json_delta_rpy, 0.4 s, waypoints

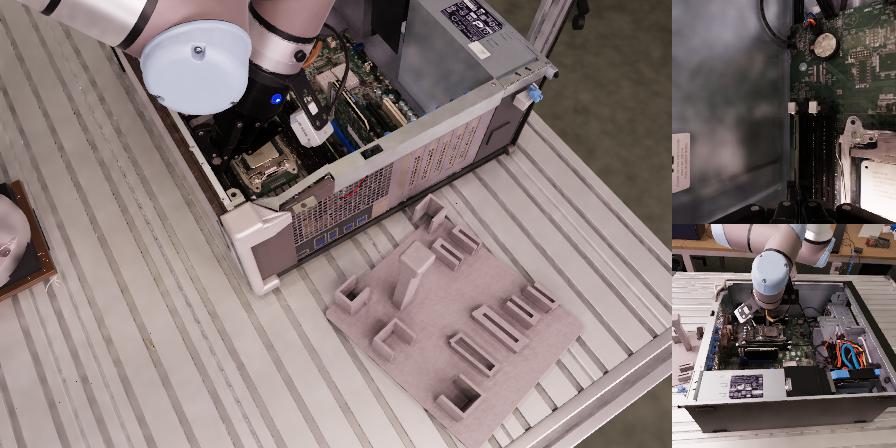R 313 -76 53, -53 0 -85, 85 1 -53, 3. Camera 251 -465 617, 24 38 -89, 86 -52 1

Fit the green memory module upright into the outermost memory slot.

{"arm": {"rotation": {"roll": 0.0, "pitch": -0.1, "yaw": 0.0}, "grip": 0.21}}
